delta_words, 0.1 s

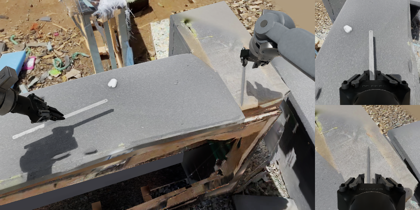R 317 735 735, 10 88 46, 97 1 -22, 26. L -298 756 535, 53 80 29, 47 1 -88, 13. Camera 810, 0 79 61, 100 0 0

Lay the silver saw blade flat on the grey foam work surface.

R right 0 open 1 L left 37 down 4 near 10 ccw 2 tipleft 1 close 13
